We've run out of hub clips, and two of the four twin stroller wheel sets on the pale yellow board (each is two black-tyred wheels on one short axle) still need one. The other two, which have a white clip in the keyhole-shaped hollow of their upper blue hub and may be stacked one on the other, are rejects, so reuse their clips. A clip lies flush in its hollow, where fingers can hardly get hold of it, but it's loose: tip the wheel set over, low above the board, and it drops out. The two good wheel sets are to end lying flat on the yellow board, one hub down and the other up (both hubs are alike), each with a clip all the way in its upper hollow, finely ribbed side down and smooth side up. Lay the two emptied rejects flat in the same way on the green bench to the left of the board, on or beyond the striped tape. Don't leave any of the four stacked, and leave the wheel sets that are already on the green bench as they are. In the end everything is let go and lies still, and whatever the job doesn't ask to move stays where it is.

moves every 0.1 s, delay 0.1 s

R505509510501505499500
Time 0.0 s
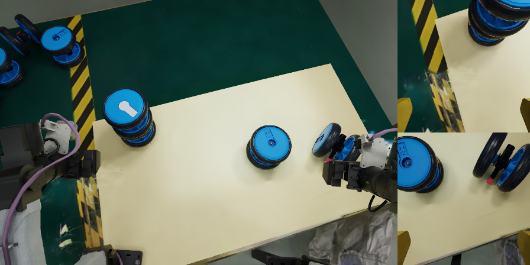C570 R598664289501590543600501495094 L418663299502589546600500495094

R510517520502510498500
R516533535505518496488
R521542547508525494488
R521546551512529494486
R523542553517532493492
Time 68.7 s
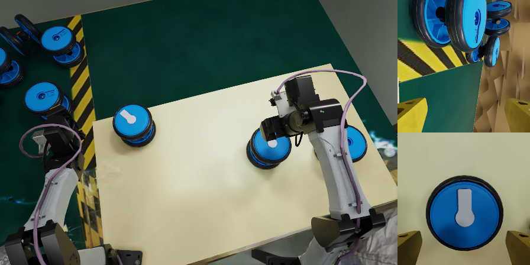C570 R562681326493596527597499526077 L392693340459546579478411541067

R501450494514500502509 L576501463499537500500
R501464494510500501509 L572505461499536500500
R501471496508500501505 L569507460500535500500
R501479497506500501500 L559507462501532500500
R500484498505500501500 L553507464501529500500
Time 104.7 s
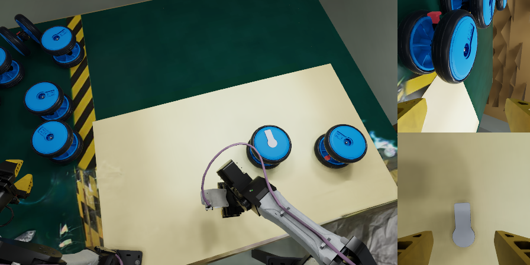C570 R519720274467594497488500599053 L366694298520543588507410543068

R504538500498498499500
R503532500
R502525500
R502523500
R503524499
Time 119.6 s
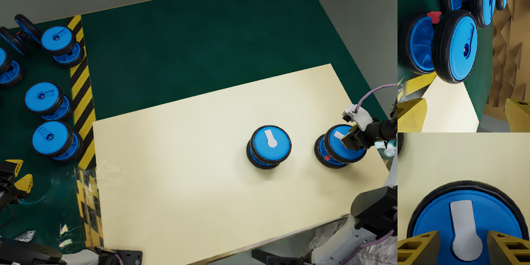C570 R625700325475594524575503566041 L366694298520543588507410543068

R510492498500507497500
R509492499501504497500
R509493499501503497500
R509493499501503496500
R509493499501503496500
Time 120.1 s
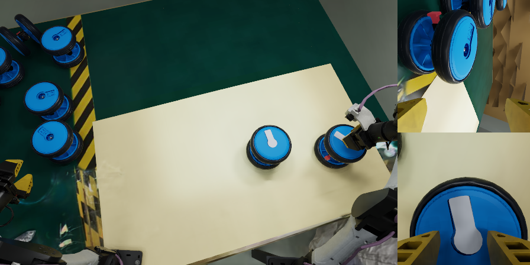C570 R625700325476594524579504562041 L366694298520543588507410543068

R508493499501502496500
R507493500502501497500
R505493501
R502496502
R500498502
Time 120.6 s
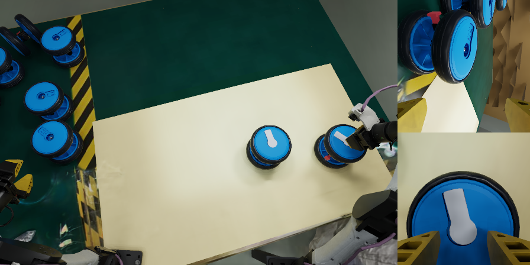C570 R628698324479594526580502560041 L366694298520543588507410543068

R499501501
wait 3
R496494492500500500510
R493487485500500501510
R487478472499500501522
R485473464499500501517
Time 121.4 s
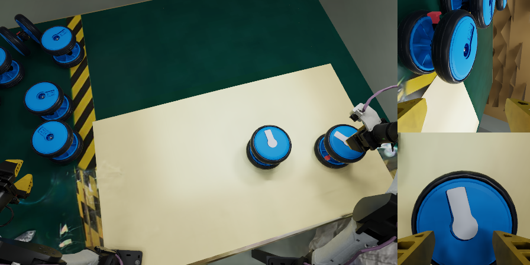C570 R627695323480594527580500560054 L366694298520543588507410543068

R482476458498500502522
R482481458497499502515
R484489463496499503517
R485494469496499503510
R488500476496499503509
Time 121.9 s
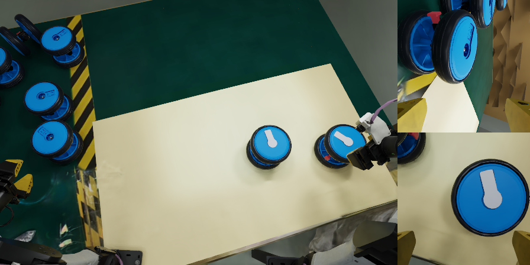C570 R622683310482594530581497559085 L366694298520543588507410543068

R490502481496499503500
R494504488496499503500
R497506492496499503500
R498508494496499503500
R498508495497499503500
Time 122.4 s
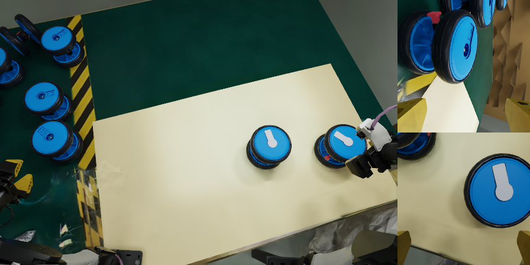C570 R619680304482594529581498559093 L366694298520543588507410543068

R498508496497499502500
R498508496497499502500
R498506497498499502500
R499504498
R499503499
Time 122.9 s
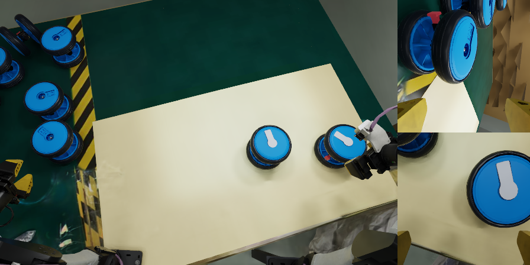C570 R619682303480594527580500559093 L366694298520543588507410543068

R499502500
R499502500
hold
hold
hold
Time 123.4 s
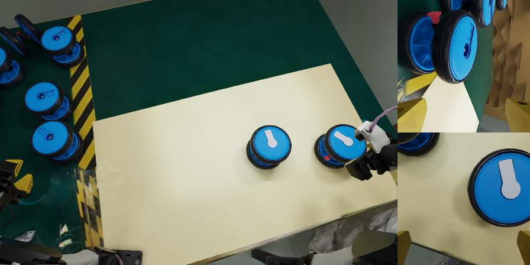C570 R618682303480594526580500560093 L366694298520543588507410543068

hold
hold
hold
hold
hold
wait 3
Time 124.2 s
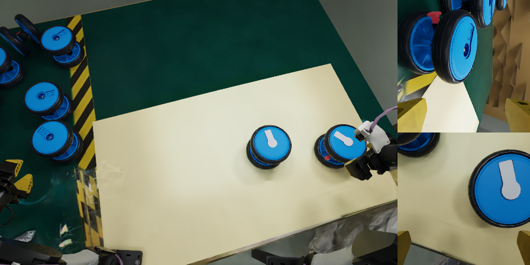C570 R618682303479594527580501560093 L366694298520543588507410543068

hold
hold
hold
hold
hold
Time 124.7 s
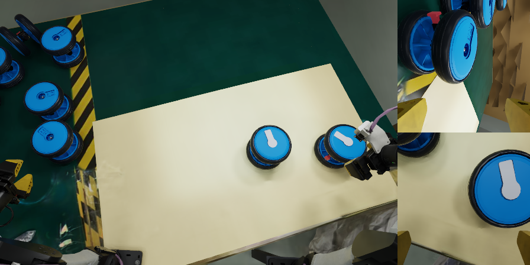C570 R618682303479594527580501560093 L366694298520543588507410543068

done
